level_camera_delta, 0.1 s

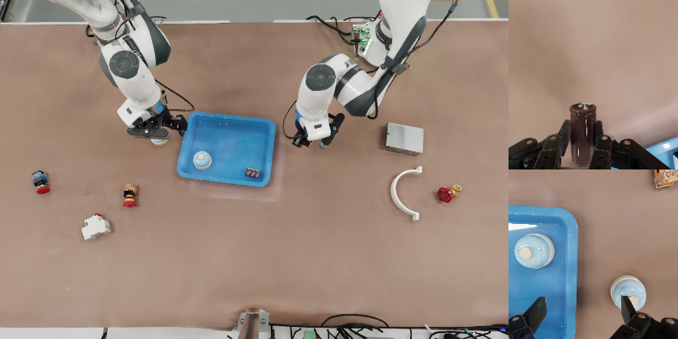R -304 925 461, 2 100 0, -100 2 5, 83. L 150 953 444, 1 100 -1, -50 0 -87, 29. Camera 1044, -1 94 33, 100 1 0

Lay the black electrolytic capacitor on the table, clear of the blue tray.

R529503478500499502499 L547511513501501501471
